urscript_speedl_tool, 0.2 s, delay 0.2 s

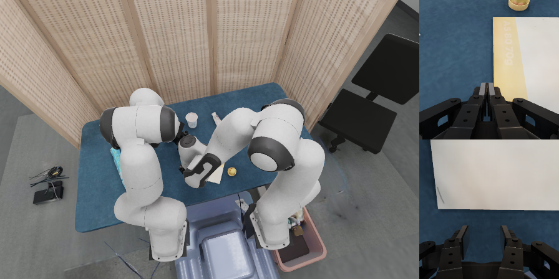R -107 1066 402, -2 100 -9, 97 0 -25, 35. L -122 1063 584, 68 71 -18, -25 0 -97, 2. Camera 1126, -1 86 51, 100 2 0

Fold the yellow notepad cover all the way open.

speedl(in_tool([-0.001, -0.005, 0.025, 0.00, 0.00, 0.00]), a=5) # right
rq_move(148) # right
speedl(in_tool([-0.004, 0.000, 0.032, 0.00, 0.00, 0.00]), a=5) # left
rq_move(250) # left
